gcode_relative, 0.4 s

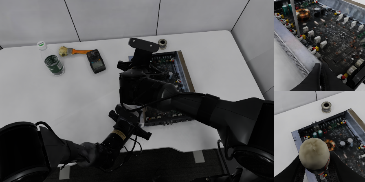R 383 -90 217, 75 -22 -62, -33 -94 -6, 28. L 272 -61 62, 72 -53 -45, -60 -80 0, 0. Camera 16 -33 700, 48 -4 -87, -9 -100 0

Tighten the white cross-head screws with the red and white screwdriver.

T1 G91 G1 X1.6 Y-0.4 Z21.7 A1.8 B-2.1 C0.6 S0.0
T2 G91 G1 X0.4 Y0.1 Z-0.1 A0.2 B0.0 C0.0 S0.0
